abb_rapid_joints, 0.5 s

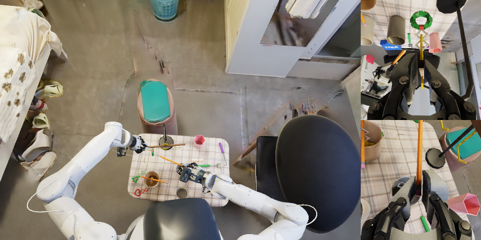R joints -44 -36 -1 -109 -62 1 9, 380 -8 195, 44 78 -45, 88 -29 38, 7. L joints 33 -39 -19 -85 -149 50 40, 455 198 246, 8 -50 -87, 99 15 0, 8. Camera 77 6 1433, 42 2 -91, 7 -100 2
T_ROB_R: MoveAbsJ [-43.7,-35.9,-1.2,-109.3,-61.8,1.1,8.5], vmax, fine, tool0;
T_ROB_R: g_MoveTo 7.0;
T_ROB_L: MoveAbsJ [33.1,-38.6,-18.5,-85.3,-148.8,50.3,40.4], vmax, fine, tool0;
T_ROB_L: g_MoveTo 7.6;

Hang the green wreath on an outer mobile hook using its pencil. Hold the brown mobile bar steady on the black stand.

T_ROB_R: MoveAbsJ [-44.0,-26.0,-3.8,-115.7,-66.4,-5.0,4.9], vmax, fine, tool0;
T_ROB_R: g_MoveTo 0.0;
T_ROB_L: g_MoveTo 0.0;
